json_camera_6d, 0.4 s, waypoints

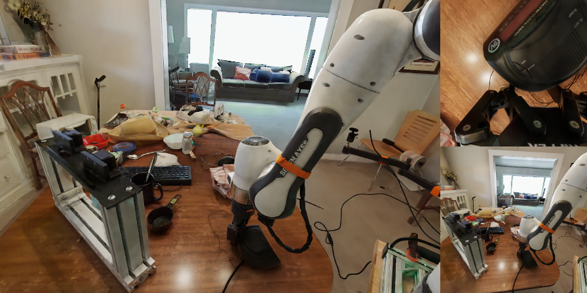R 57 290 692, -9 89 44, -49 35 -80, 54. Camera 579, 8 -89 -45
{"arm": {"position": [0.057, 0.290, 0.692], "rotation": [0.867, 0.286, -0.408, -0.491, 0.351, -0.797], "gripper": 0.054}}

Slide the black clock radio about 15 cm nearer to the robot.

{"arm": {"position": [0.071, 0.291, 0.683], "rotation": [0.857, 0.288, -0.427, -0.510, 0.354, -0.784], "gripper": 0.055}}
